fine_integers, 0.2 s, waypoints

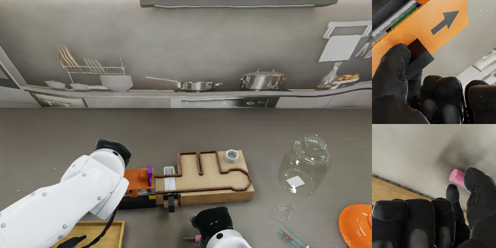R 384 -53 16, 1 27 -96, -100 4 0, 15, tips -15 -136 174, -17 -168 173, -13 -137 112, 2 -131 102, 13 -132 90. L 500 168 99, 1 -1 -100, 99 14 1, 13, tips 7 135 180, 2 165 177, 2 139 117, 13 138 107, 27 128 86. Camera 73 -8 682, 73 0 -68, 1 -100 1
38397,-5291,1642,-20308,21072,2792,1468,-1534,-13612,17390,-1725,-16784,17254,-1298,-13660,11215,151,-13089,10236,1278,-13199,9018,50032,16791,9865,20480,23659,44,1273,748,13544,18034,246,16545,17733,205,13924,11702,1308,13808,10664,2670,12825,8638

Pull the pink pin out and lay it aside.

38487,-5333,2085,-20205,21081,2943,3025,-1948,-13277,17552,-2148,-17528,17602,-1298,-13660,11215,151,-13090,10235,1278,-13199,9018,50015,16783,9856,20496,23665,9,0,703,13578,18038,243,16551,17737,205,13924,11702,1309,13808,10665,2670,12825,8638
